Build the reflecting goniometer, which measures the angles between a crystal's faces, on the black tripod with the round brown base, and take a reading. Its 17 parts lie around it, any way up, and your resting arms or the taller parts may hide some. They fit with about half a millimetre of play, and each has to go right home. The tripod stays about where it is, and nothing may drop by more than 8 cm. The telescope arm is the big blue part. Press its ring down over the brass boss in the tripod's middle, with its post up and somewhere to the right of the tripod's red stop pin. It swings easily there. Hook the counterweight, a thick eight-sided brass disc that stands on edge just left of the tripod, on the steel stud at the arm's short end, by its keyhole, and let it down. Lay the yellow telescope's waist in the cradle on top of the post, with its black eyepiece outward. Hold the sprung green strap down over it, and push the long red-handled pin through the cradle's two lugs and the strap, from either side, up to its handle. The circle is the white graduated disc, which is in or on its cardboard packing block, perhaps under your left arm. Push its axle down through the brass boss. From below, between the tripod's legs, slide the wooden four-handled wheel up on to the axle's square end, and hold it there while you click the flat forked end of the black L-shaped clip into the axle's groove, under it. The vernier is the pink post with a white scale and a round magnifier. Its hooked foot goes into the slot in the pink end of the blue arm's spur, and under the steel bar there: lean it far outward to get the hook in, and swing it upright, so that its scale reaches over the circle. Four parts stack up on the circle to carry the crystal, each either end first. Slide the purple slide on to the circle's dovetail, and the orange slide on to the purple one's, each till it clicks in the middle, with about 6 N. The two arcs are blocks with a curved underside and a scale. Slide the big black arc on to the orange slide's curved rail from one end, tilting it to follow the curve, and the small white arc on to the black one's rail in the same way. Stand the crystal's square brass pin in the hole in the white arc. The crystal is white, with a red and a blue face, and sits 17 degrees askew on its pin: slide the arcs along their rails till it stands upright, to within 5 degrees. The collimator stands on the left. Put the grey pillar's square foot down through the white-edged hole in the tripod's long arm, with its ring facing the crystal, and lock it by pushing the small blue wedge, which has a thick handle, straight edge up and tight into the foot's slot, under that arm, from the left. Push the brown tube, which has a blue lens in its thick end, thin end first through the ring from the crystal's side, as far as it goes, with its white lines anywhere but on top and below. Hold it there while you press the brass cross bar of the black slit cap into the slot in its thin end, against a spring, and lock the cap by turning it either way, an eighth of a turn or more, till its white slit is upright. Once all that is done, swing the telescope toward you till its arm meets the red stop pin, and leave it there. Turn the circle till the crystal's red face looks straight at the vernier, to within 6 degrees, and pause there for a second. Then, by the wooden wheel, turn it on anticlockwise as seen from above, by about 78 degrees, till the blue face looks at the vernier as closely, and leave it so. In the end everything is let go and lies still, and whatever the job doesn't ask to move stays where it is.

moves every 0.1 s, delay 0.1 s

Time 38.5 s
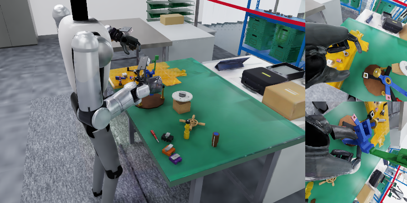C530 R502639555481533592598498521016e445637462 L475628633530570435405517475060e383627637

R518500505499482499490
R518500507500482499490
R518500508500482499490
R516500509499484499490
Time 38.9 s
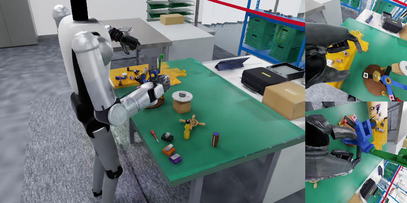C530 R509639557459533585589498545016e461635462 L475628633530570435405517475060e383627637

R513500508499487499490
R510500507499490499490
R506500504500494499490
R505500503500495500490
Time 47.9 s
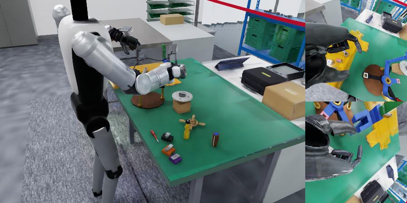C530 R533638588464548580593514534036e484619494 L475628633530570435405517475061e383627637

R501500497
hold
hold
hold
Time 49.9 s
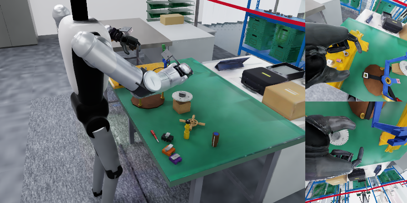C530 R537641574473579555574480565055e495613482 L475628633530570435405517475061e383627637

R502505492494490485500
R502506492494490485500
R503506492494490485500
R503506491494490485500
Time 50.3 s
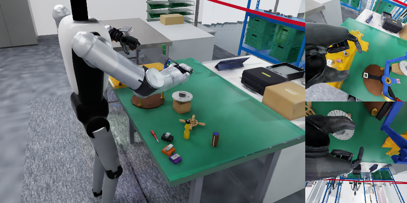C530 R537644570485589543556472578055e498610480 L475628633530570435405517475061e383627637

R503506491494490485500
R502506491494490485500
R501505492494490485500
R501505492494490485500
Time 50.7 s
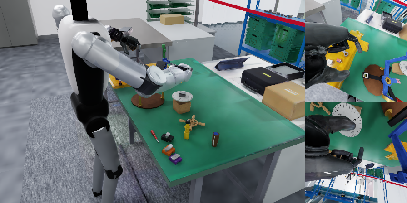C530 R538647566499594534538469587055e500607478 L475628633530570435405517475061e383627637

R501505492494490485500
R502505492494490485500
R502505492495489485500
R501505492495489485500
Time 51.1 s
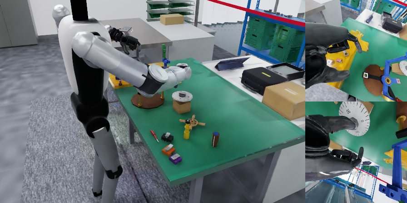C530 R538649563513595528520470593055e502605476 L475628633530570435405517475061e383627637

R501506492494490485500
R501506492494490485500
R501505492494490485500
R501505492494490485500
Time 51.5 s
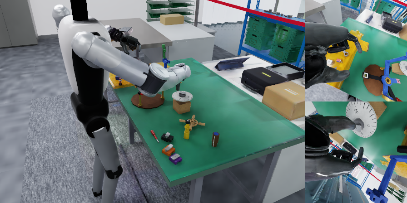C530 R539652560530593523501476597055e503603474 L475628633530570435405517475061e383627637

R501505492494489485500
R501506491494489485500
R501505492494491487500e498504495
R501504494495492489500e497505496
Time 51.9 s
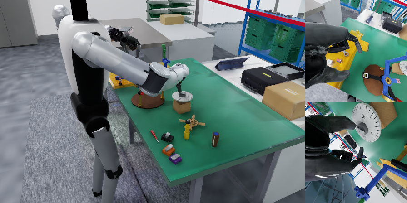C530 R539654557547586520482487597055e504602472 L475628633530570435405517475061e383627637

R499505496497494492500
R499503497498496495500
R500502497498497495500
R500502497498496494500
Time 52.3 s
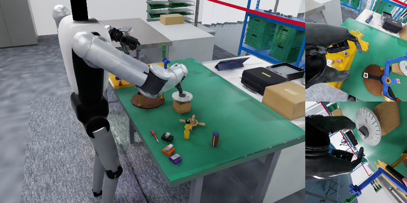C530 R539656555554582520474494596055e504603471 L475628633530570435405517475061e383627637

R501503496497495493500
R501503496497494492500
R500501498498496495500
hold
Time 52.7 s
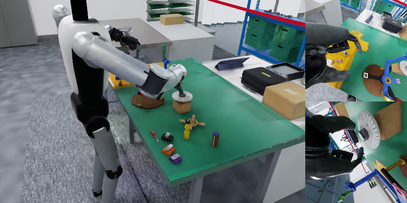C530 R539657553560577521467500594055e504602470 L475628633530570435405517475061e383627637

hold
hold
hold
R505506502500500500491
R509511504500500500491
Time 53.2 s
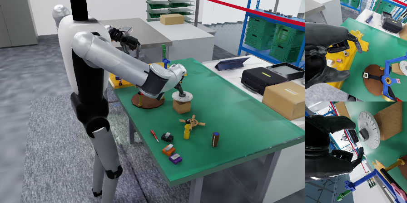C530 R540657554561577521467500594055e504602471 L475628633530570435405517475061e383627637

R506510504
R503508504
R504508503
R504508503
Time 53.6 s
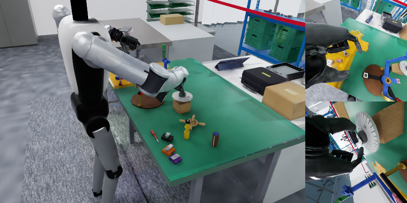C530 R543660555561576521467500594051e503603474 L475628633530570435405517475061e383627637

R503506503500499500500
R502505503
R502505502
R502504502
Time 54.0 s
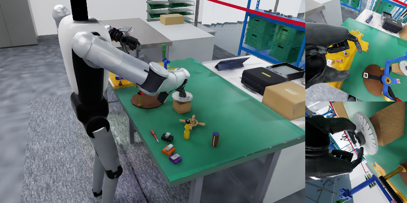C530 R544663555561576522466500594051e503604477 L475628633530570435405517475061e383627637

R502504502
R502504503
R501503502
hold
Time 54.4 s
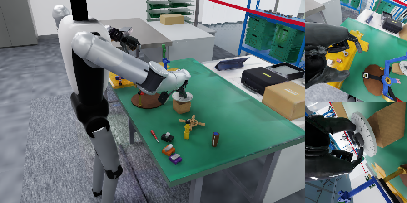C530 R545664556561576522466500594051e502604479 L475628633530570435405517475061e383627637

hold
hold
R499500501500499500460
R499500501500499500460
